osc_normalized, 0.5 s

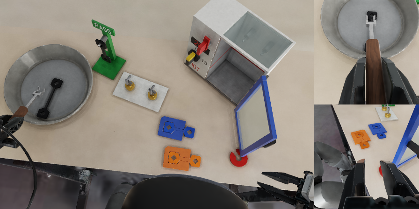R 162 -181 102, 25 87 -42, 96 -28 -1, 20. L 185 376 113, 67 -1 -74, -1 -100 1, 18. Camera 72 32 681, 34 7 -94, 19 -98 0

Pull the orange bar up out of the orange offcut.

[-0.010, 0.177, -0.146, -0.103, 0.092, 0.016, 0.40, 0.073, -0.148, 0.015, -0.041, -0.033, -0.223, 1.00]
